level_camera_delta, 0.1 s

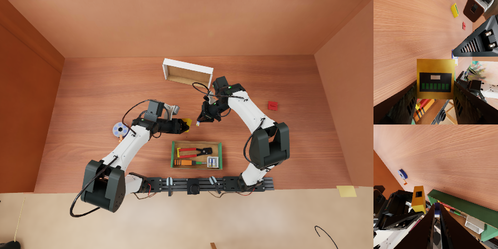R 61 756 262, -62 76 -20, 78 58 -22, 9. L -20 764 222, 73 67 11, 68 -70 -22, 56. Camera 878, 0 95 30, 100 0 0

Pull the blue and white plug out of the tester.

R518499463503493484491 L505498507501488508459
